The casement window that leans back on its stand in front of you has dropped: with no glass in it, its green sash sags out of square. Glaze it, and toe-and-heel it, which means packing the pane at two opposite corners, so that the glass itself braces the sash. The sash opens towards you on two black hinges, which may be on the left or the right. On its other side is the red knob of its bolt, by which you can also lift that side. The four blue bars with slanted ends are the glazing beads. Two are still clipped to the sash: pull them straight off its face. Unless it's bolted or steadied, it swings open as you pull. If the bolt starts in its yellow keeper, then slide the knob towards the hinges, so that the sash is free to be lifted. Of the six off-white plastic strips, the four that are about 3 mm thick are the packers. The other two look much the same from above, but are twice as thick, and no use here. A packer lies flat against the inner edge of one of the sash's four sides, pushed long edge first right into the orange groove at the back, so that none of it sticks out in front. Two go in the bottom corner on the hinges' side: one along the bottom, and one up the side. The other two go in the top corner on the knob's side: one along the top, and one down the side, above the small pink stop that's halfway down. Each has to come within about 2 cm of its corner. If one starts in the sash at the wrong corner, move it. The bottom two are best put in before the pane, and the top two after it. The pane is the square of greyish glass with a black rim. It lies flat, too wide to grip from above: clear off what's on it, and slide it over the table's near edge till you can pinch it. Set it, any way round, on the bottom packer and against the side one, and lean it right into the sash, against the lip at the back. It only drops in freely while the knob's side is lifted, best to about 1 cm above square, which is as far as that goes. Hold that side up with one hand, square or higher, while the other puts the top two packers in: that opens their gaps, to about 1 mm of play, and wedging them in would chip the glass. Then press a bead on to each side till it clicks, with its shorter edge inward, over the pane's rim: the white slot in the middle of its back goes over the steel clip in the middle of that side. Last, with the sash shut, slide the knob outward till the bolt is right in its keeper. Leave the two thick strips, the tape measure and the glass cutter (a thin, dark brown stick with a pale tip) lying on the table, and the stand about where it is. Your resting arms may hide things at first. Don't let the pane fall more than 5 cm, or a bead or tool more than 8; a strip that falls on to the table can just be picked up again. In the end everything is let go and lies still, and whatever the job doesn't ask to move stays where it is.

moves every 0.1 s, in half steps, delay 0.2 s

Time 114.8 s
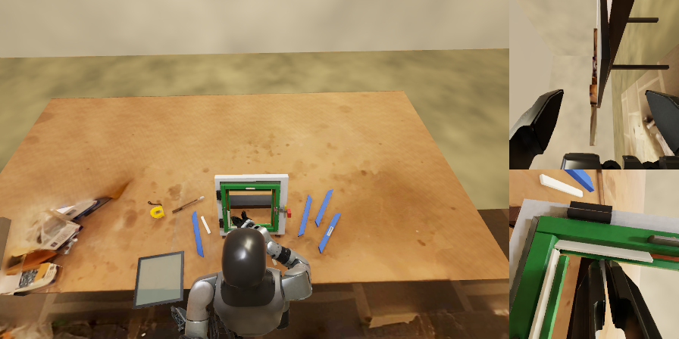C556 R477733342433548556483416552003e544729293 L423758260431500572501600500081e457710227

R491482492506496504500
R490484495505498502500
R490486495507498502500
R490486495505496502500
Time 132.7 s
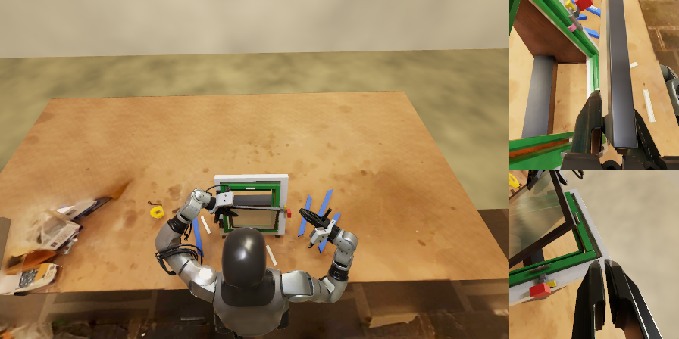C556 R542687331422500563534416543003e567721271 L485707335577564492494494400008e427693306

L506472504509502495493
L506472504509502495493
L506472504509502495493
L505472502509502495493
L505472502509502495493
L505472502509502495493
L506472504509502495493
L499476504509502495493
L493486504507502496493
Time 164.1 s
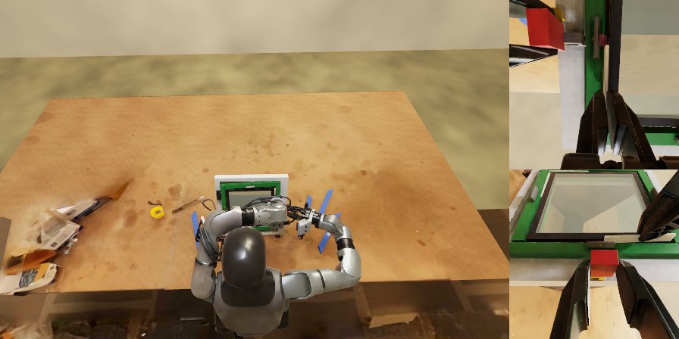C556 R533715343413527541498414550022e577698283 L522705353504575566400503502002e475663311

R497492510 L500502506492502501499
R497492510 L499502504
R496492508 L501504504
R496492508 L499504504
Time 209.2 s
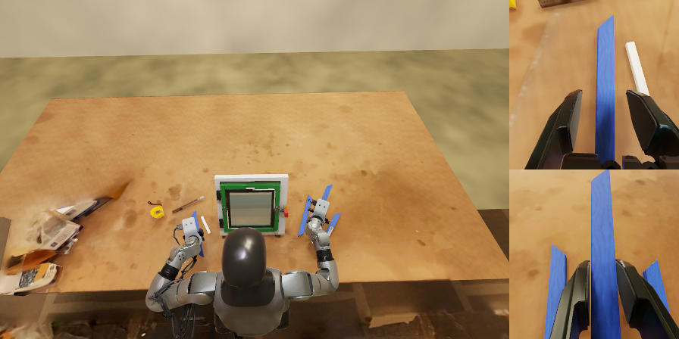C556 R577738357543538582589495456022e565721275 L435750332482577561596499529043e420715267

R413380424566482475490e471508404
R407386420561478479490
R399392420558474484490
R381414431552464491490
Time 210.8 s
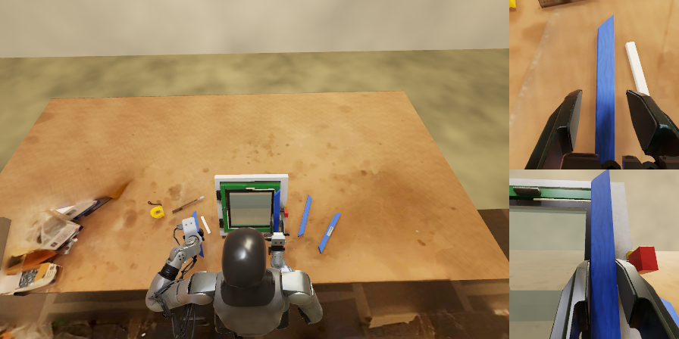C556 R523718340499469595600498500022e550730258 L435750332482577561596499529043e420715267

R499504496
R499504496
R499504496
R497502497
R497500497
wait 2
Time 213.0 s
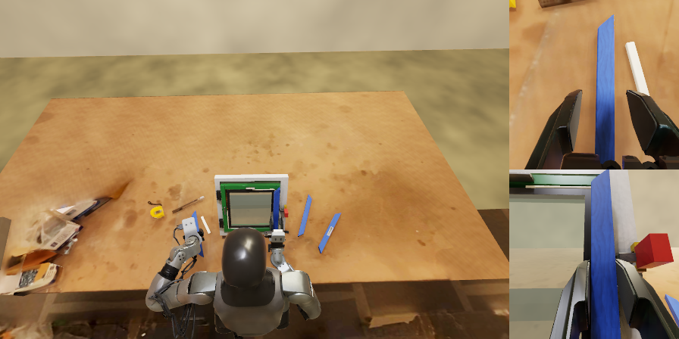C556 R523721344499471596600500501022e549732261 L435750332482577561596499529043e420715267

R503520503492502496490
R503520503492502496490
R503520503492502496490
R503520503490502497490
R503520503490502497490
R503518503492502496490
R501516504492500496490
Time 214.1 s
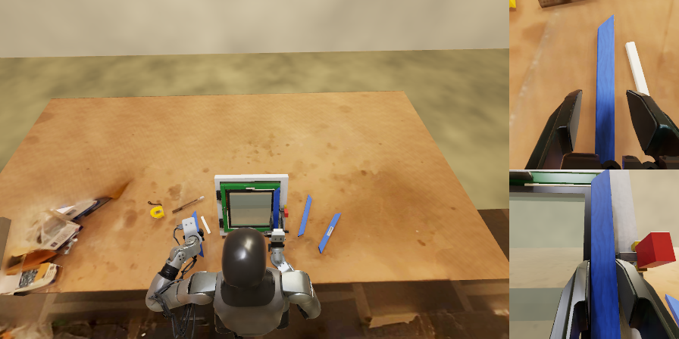C556 R523721344499471596600500501022e549732261 L435750332482577561596499529043e420715267

R503516501495502498490
R503516501495502498490
R503516501494502496490
R501516502494500496490
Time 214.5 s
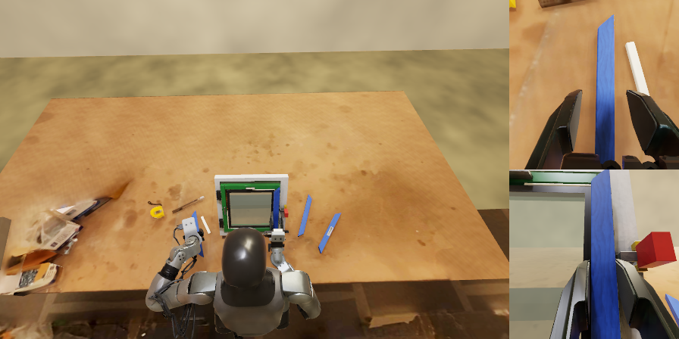C556 R523721344499471596600500501022e549732261 L435750332482577561596499529043e420715267

R501514502494500496490
R500502500499500498516 L501514502
R499490498504500501516 L501526504500502500500
R499478479504500501513 L501536504
R499468460 L499536504
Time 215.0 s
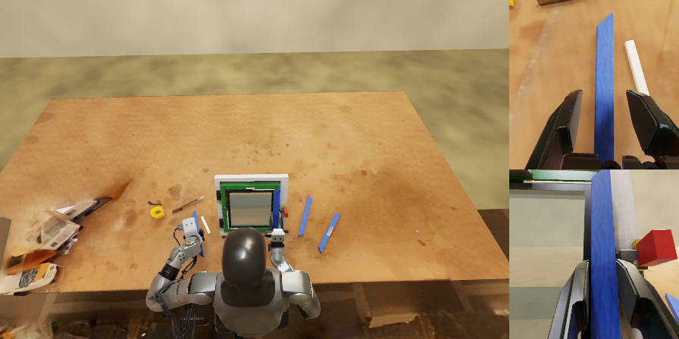C556 R523721344499472596600499501029e550731260 L436751332482578561596499529043e421715267

R497460448 L499530504
R496456446 L499522503
R497466465 L500512500
R497478484 L500506500
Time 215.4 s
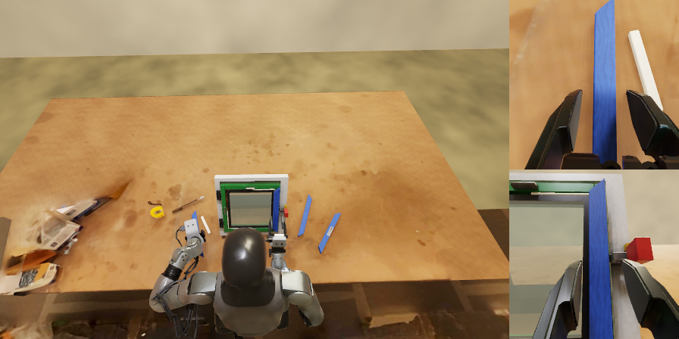C556 R524718336500473596600500501036e551729255 L436757333482578561596499529043e422718267

R497488497
R497492497
R497492497
R497494497
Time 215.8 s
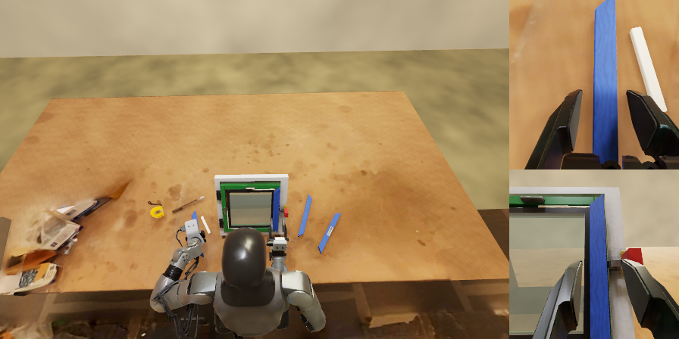C556 R524716335499472596600501501036e551728252 L436757333482577561596500529043e423719267

R497494499
R497494499
R497494499
R497494499
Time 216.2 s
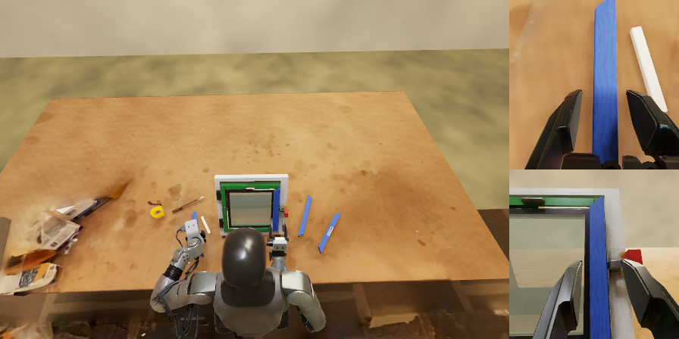C556 R524716335500471596600500501036e551728252 L436758333482577561596499529043e423719267

R497494499
R499494498
R499494498
R521492493498502501508 L500500500502500499460
R540492488494504502508 L500500500502500499460
R576492482484510503500 L500480500500500500472
R599492481479516505500 L500460500500502500479
R616508492471524508500 L504440511503508503479
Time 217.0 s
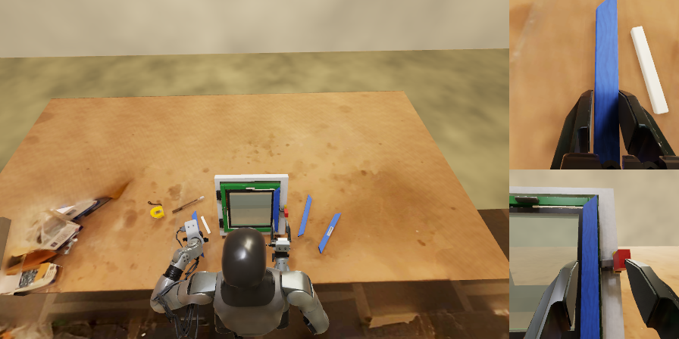C556 R528716333501475597600499499044e554725250 L436758333482577561596499529022e422718267

R623522507467528509500 L504430524508512506479
R618542523460530507500 L506420555516526516490
R612554529456528509500 L508416580523536524490
R601562535455526509500 L507406595526544531490
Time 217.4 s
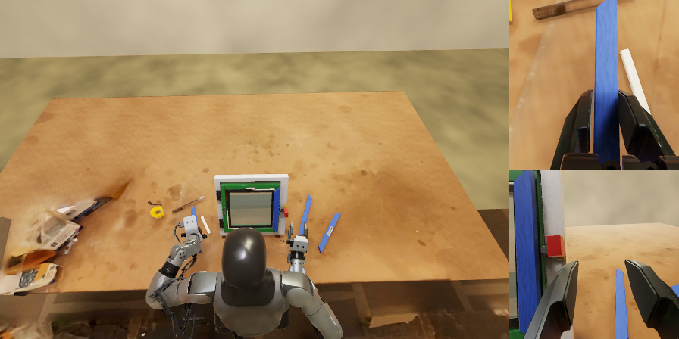C556 R550721333517499599599501483044e561716246 L436746338483573566598503521022e420713272

R598568538453526512500e528506550 L504404592525546536490
R593570538451526512500e527506561 L506392585524546540490e498450562
R594570533448524516500 L508390580522544541490e505450558
R593564525445524519500 L511388564520544540490
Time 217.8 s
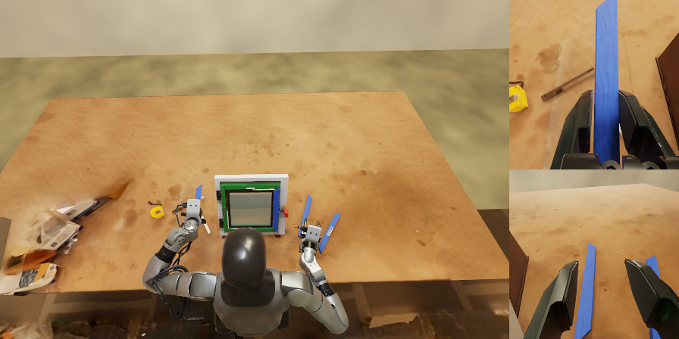C556 R564731339528524593596502470044e566715252 L439729354492558581598518497022e418705282

R591560520444526521500 L511390551516540541490
R585550507443526526500 L518396534514538540490
R580544498442526528500 L522400522512538540490
R568530487449524530500 L525412506509536539490
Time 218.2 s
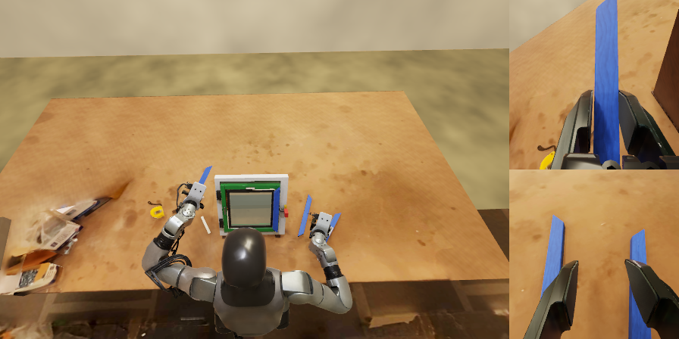C556 R578743344535556575591499458044e572713266 L444706366508544589586542472022e419695292

R555524481457522528500 L535418497507538540490
R539518478465518522500e498488545 L545430483506540542490
R530506481474514517500e495496540 L552436474505544545490
R521498488487510511500 L557450463504548547490
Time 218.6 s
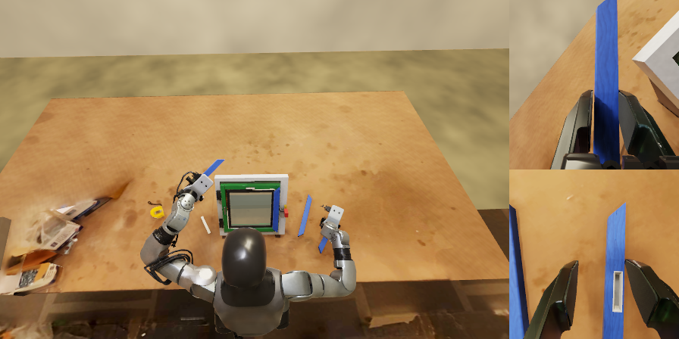C556 R588749342531581549585499448044e575708277 L452689367522541588564562455022e421686295

R518490496497506503500 L562458458502550548490
R512484504 L557478451499550551490
R510482509506504500500 L554492448499552553490
R510482509506504500500e492512509 L546510448498552556490
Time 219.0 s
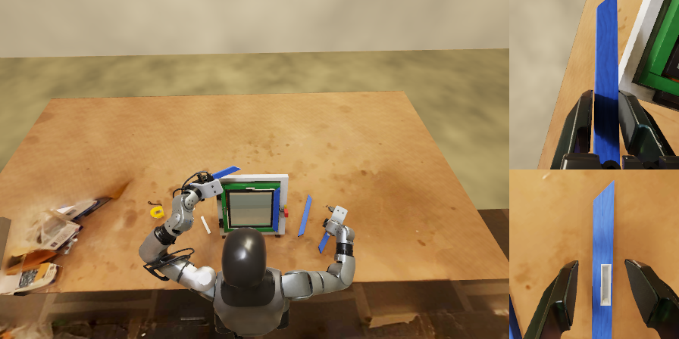C556 R590752339528588539583498444044e574708281 L463679360537548580527576441022e423679296

R510482509506504500500e491514510 L542516450498550556490
R513480508506504498500 L533526455498548556490
R517478507505504496500 L528536459498548556490
R511482509506504498500 L519548464499548558490
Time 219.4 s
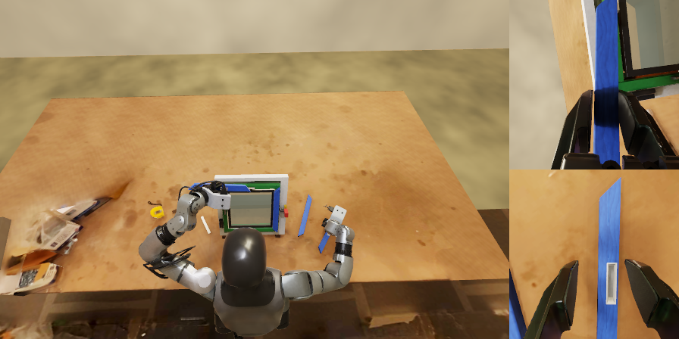C556 R589752340526588539583500445044e573710282 L472681350542564565481576438022e424676296

R511484509506504498500 L516552467499550558490
R510482509506504498500 L507558470499550558490
R510482509506504498500 L500562475498548556490e506492504
R508484510506502500500 L495566479498548556490e506490504
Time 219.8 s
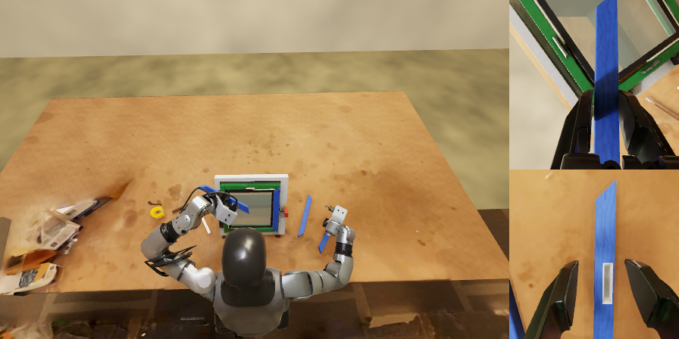C556 R590752340527588539583499445044e573710282 L476692343533581548433556451022e425676298

R508484510506502500500 L491572480496550556490
R510484509506504500500e496506506 L485574482493548555490
R511484509506504498500e496506506 L484566484495546554490
R511482509506504498500 L483556489497542547490
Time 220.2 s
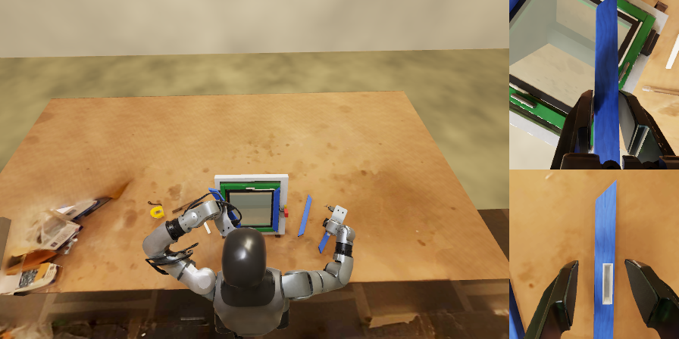C556 R589752340526588539583499445044e573710282 L475703339519590539409531472022e426676300

R513482506505504496500 L483550493498538543490e515486512
R509484508506504498500 L487534513500524525490e513482508
R510484509506502500500 L493526528499510511490
R510484509506502500500 L496516525
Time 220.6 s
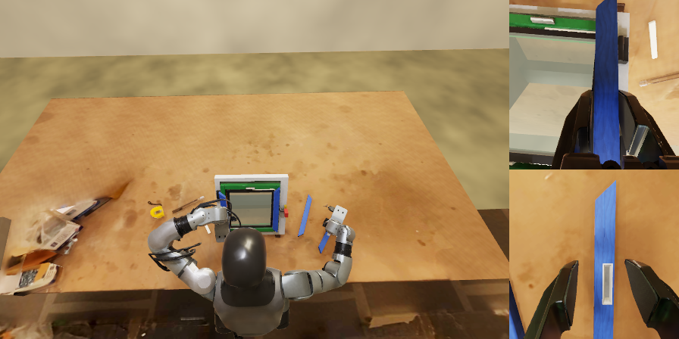C556 R590751340527588539583499444044e572711283 L472714337501594534400501499022e429676304

R511484507506504498500 L500502517
R511484507506504498500 L503494509
R509482508506504498500 L504492507
R510484509506504498500 L504492505
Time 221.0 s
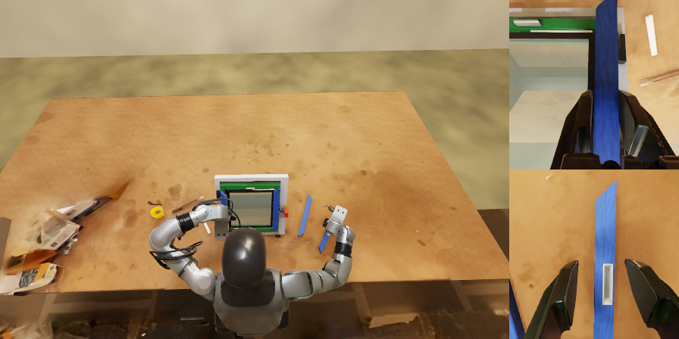C556 R590752340527588539583499445044e572711283 L471717339499595533400500499022e430675304

R510484509506504498500 L504492505
R508484510506502498500 L504492505
R508484510506502500500 L504492505
R507484508506502500500 L504492505
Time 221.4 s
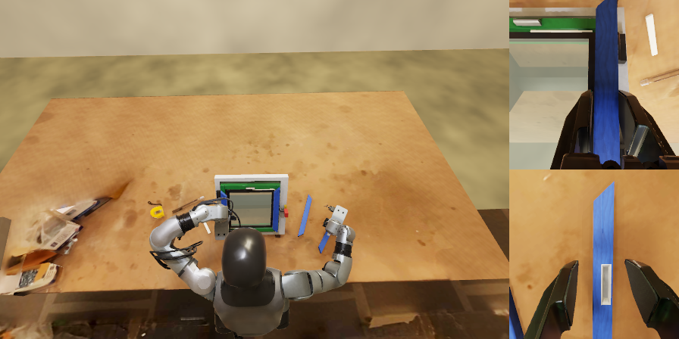C556 R590751340527588539583499444044e572711283 L472717339499595533400499499022e430675305

R507484508506502500500 L504492505
R509484508506504498500 L504492505
R510484509506504498500 L501494504
R510484509506504498500 L501496502
R510484509506502498500
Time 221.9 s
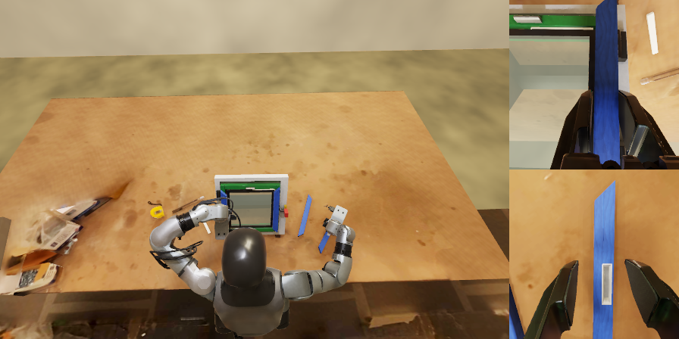C556 R590751340527588539583499444044e572711283 L472717340500594533400500499022e430675305

R510484509506502498500
R510484509506502500500
R509484508506504498500
R511484507506504498500
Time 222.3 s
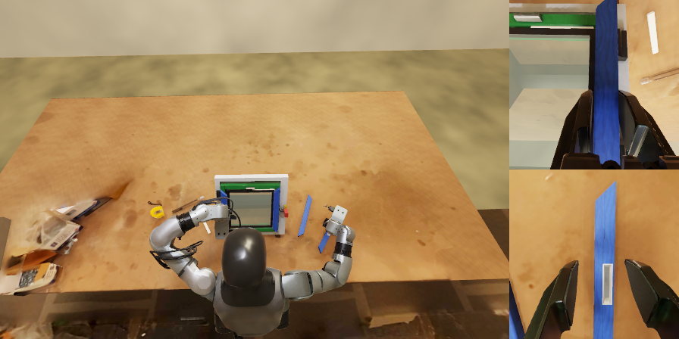C556 R590751340526588539583499445044e572711283 L472717340500594534400500499022e430675305

R509484508506504498500
R509484508506504498500
R510482509506504498500
R510484509506504498500
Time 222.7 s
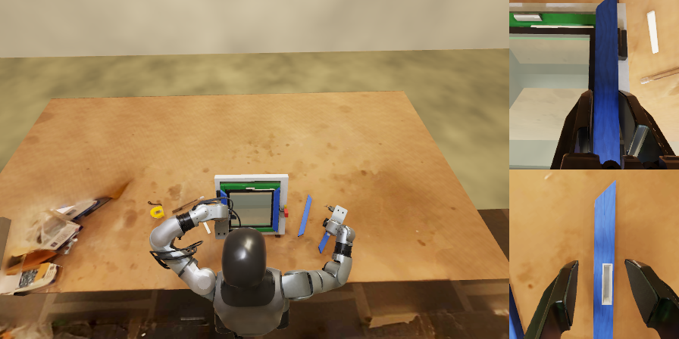C556 R590752340527588539583499445044e572711283 L472717340500594534400500499022e430675305

R510484509506502500500 L500502506502500499490
R510484509506502500500 L499504511504500499490
R510484509506504500500 L500508513
R511484507506504498500 L498510513
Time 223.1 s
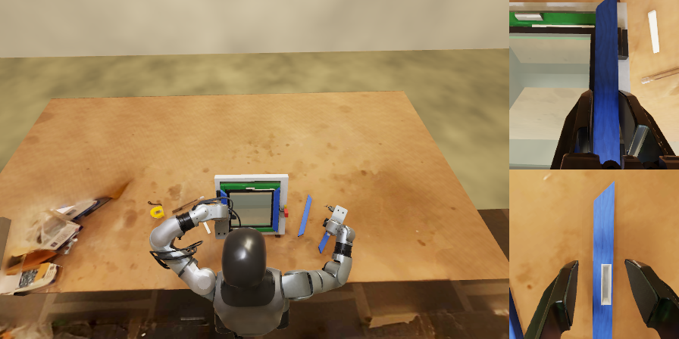C556 R590751340527588539583499445044e572711283 L472716340500594534400501499022e430675305

R509484508506504498500 L499510511e507488502
R509484508506504498500 L499508509e509484501
R510484509506504498500 L496512508
R510484509506504498500 L494516506497498503490
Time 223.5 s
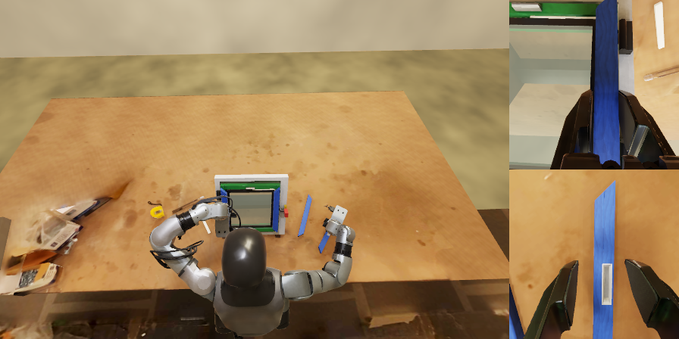C556 R590752340527588539583499444044e572711283 L472717343502593536400502499022e430675305

R510484509506502498500 L490510514501494504490
R510484509506502500500 L486510520503492503490
R508484510506502500500 L487506517503492503490
R509484508506504498500 L490502514503494503490
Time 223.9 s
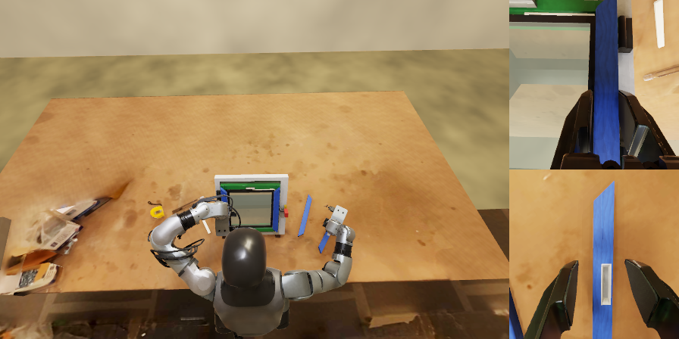C556 R590751340527588539583499445044e572711283 L472718344501593536400501498022e431674305

R511484507506504498500 L491500511503492503490
R509482508506504498500 L491498511505492502490
R510484509506504498500 L491498510504494501490
R510484509506504498500 L491498510504494501490
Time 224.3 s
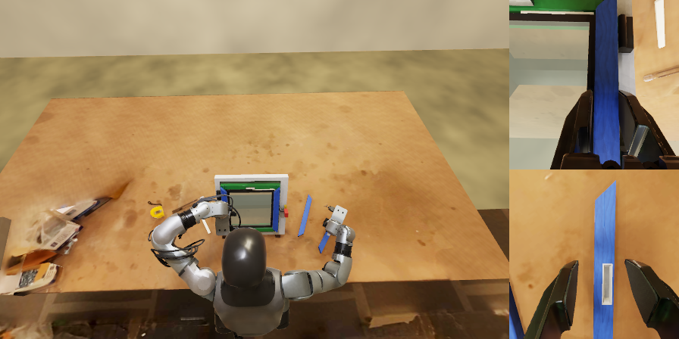C556 R590752340527588539583499445044e572711283 L472719345500594535400501498022e431674306

R510484509506502500500 L491498510503494501490
R508484510506502500500 L491498510503494503490
R509484508506504498500 L490496508503494503490
R509484508506504498500 L490496508503494503490
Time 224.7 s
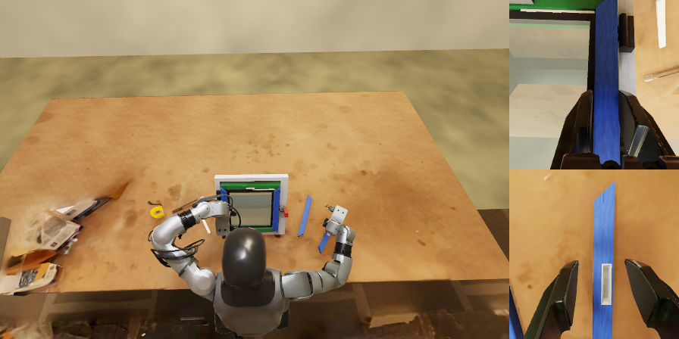C556 R590751340527588539583499444044e572711283 L472719345500593536400501498022e431674305

R510484509506504498500 L490496508503494503490
R510484509506504498500 L490496508503494503490
R510484509506502500500 L490496508503494503490
R510484509506502500500 L490496508503494503490
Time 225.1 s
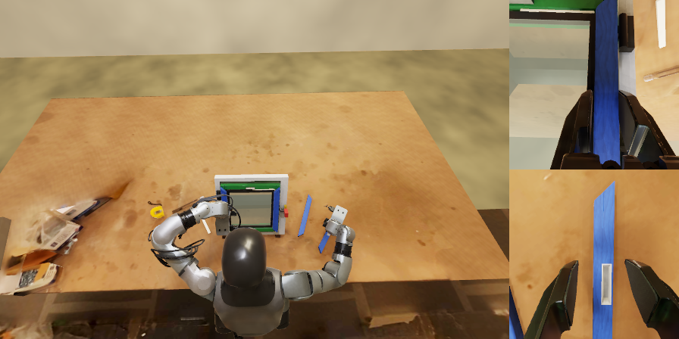C556 R590751340527588539583499444044e572711283 L472719345500593536400501498022e431674306

R513500513506504500500 L498498501501500502523
R520516514506506498500 L504500494498504501523
R520520514505506496500 L507494478497506499518
R517516511505504496500 L516490467496506493500
R512504511506502498500 L514486455496508495500
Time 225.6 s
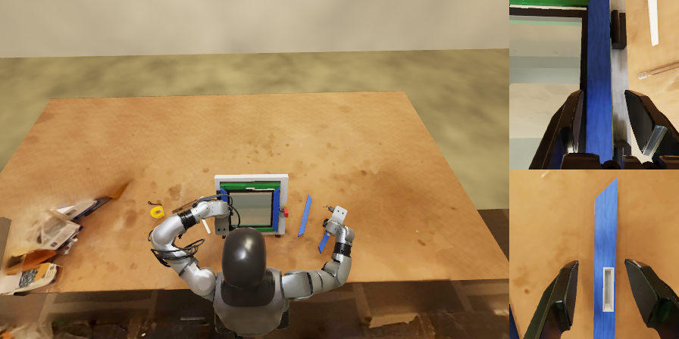C556 R591755340527588539583499444044e572712283 L470718345497593537400499495043e431674305

R512494511506504498500 L515488451494508496500
R511488509506504498500 L514496461495508498500e497484486
R511488507 L512504475493508498500e502486495
R509488508 L509514482491506499500
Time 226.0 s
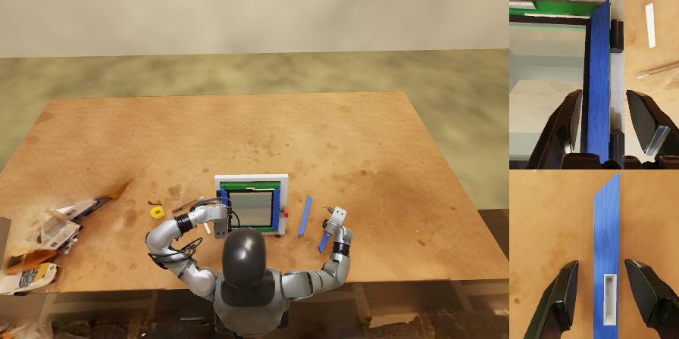C556 R591757341527588539583500444044e571712283 L470714341499592539400500496043e429672302

R509488508 L507518485489506499500
R509488508 L508512487493506498500
R509488508 L509512489493506498500
R509488508 L511512488493506498500
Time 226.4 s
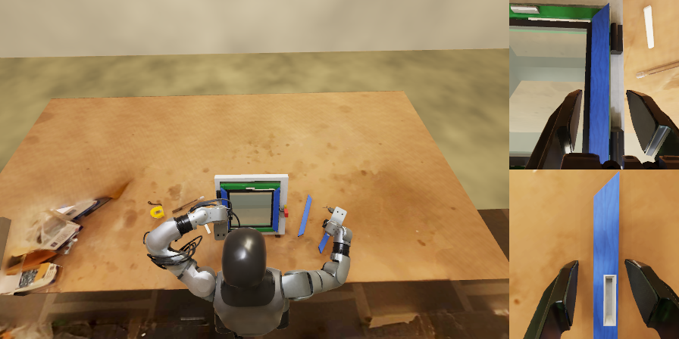C556 R591757341527588540583500444044e571712283 L471714340498592539400500496043e430671301

R509488508 L511512488493506498500
R508488506 L509510489493506498500
R508490506 L509510489493506498500
R506492504 L511510488493506498500
R505494502 L511512488493506498500
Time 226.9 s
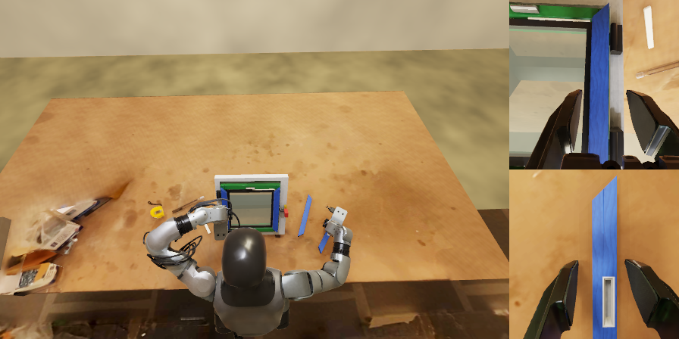C556 R592757341528587540582500443044e571712283 L470714340498592539400500496043e430671301

R503494503 L511510488493506498500
R503494503 L509510489493506498500
R503494503 L509510489493506498500
R503494503 L509510489493506498500
R503494503 L511512488493506498500
R503494503 L511512488493506498500
R503494503 L509510489493506498500
R503494503 L508510487493508498500
R503494503 L508512487493508498500
R503494503 L511512488493506498500
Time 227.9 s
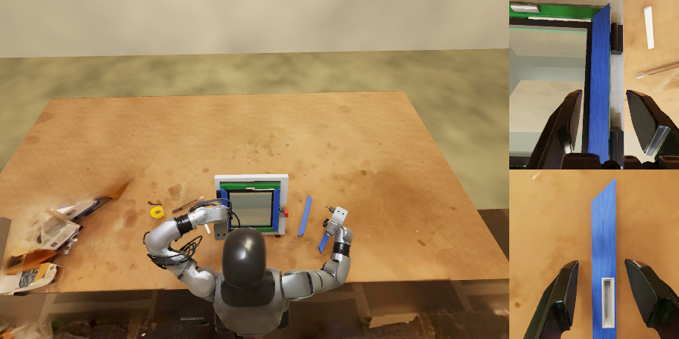C556 R592757341528587540582500443044e571712283 L471714340498592538400500495043e430671301

R503494501 L511510488493506498500
R503496501 L509510489493506498500
L509510489493506498500
L509510489493506498500
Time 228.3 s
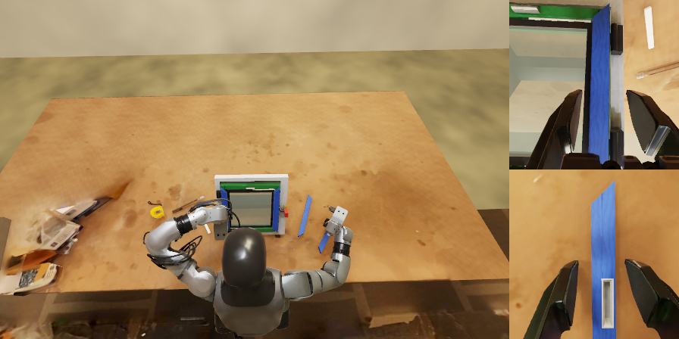C556 R592756342528587541582500443044e572712283 L471714340498592538400500496043e430671301

L509510489493506498500
R500498500500500500460 L519508481486502490507
R500498500500500500460 L529504473478498480507
R500480500500500500471 L547496463469492464500
R500458500500500500479 L559488457461488454500
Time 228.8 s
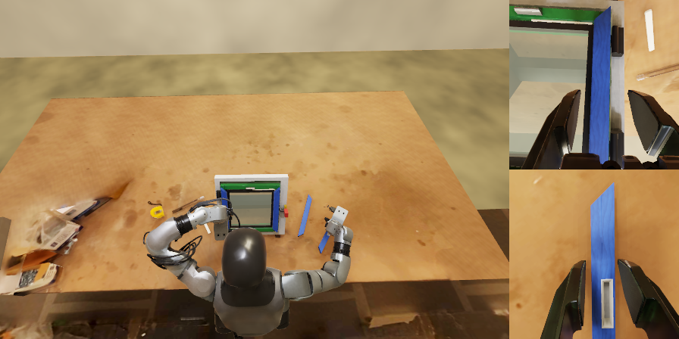C556 R592756342528587541582500443026e572712283 L471714339500593536400502494048e430671301

R491446505505494502479 L568480451454486446500
R484444510511490507479 L569474449448484442500
R471446520525478511490 L571468448446482440500
R459448529537468515490 L570464451445482438500
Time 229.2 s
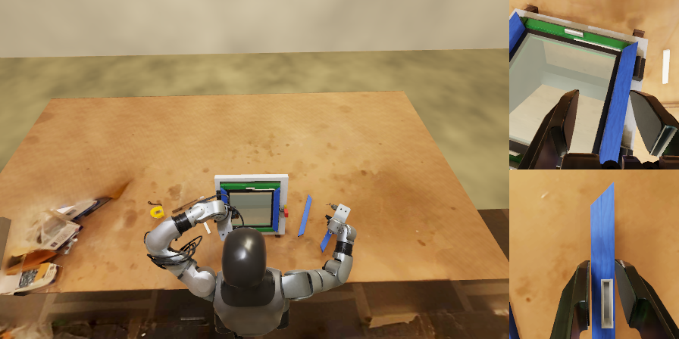C556 R592748343528586543583501444022e573710283 L480711332525596514406527479050e429671301

R444444534549458515490 L568458451443482439500
R441436539556458515490 L567454454444482441500
R433428533562456515490 L563448455444482441500
R429428527563456518490 L560446458444482441500
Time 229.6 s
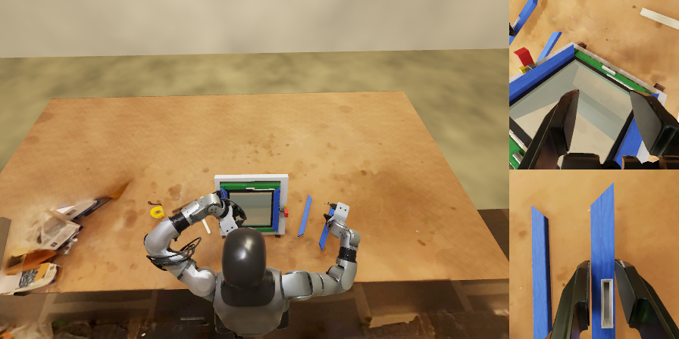C556 R585741346510576564591519462022e574709278 L489706326551586493421544457050e428672301

R426426513565456518490 L555442458442482442500
R424422505567456517490 L551438457443484444500
R420420489567458517490 L543434460443482444500
R419418479567458517490 L540432461441482444500
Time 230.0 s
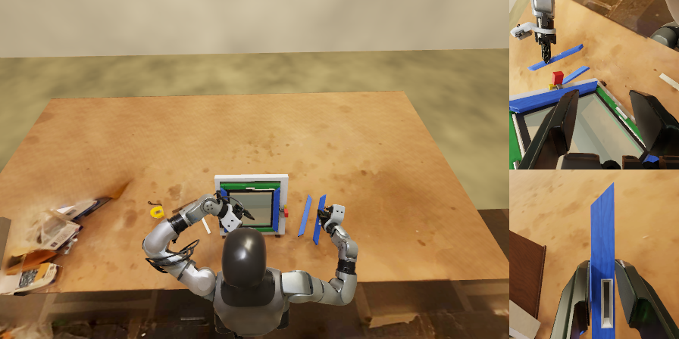C556 R570729349478544587592540503022e572714267 L498697320580556478447547429050e426675299

R418416465565460518490 L531428462441482446500
R417416454566460520490 L528428463439482447500
R415418442565460522490 L521434468445482451500
R415420436565460522490 L516440471449484456500
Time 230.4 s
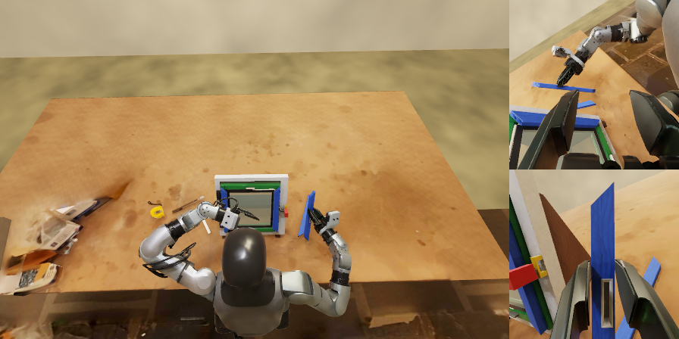C556 R558718345456509589583542537022e567719261 L502688315593526476468535412050e424676296

R415422430561460524490 L527468480467490471500
R416422427562460525490 L540496488482496485500
R417422425560460528490e441538507 L532506493491500492500
R419422424559460531490e438538517 L515502499494498496500
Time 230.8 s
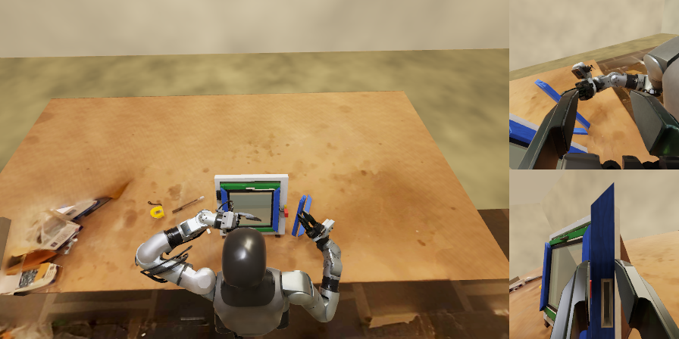C556 R543703335438468572565532569022e559726258 L506680311598502481481519404050e422678293

R423426423557460531490 L504498501496498495500
R424430420557458531490 L504498499494498496500
R434434423555460532490 L504498499496500495500
R439438426551462531490 L504498499494500496500
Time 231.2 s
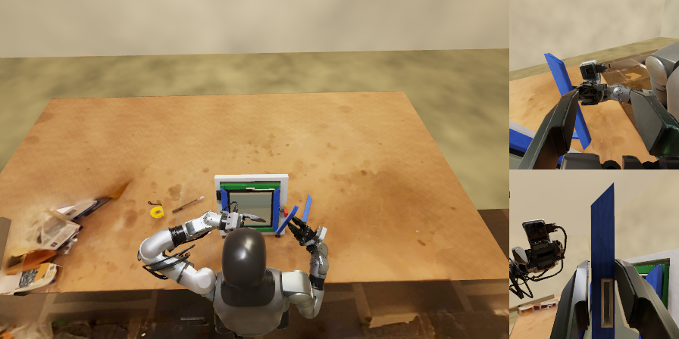C556 R530689322434435539542511590022e549732261 L509681311598501481482518403050e423678296

R453450436541466526490 L502498499494500496500
R460460444535470522490 L502498499495498498500
R476478466519482512490
R488490483507490508490
